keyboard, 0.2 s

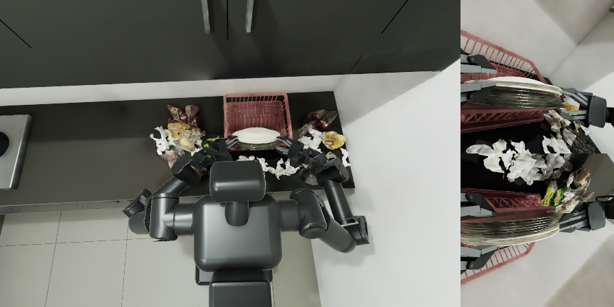R 233 1071 396, -77 34 54, 16 -71 68, 44. L 20 1057 409, 73 32 60, 23 71 -66, 13. Camera 1238, 0 95 30, 100 0 0

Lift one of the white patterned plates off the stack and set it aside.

R> a3 x1 L> r1 x1
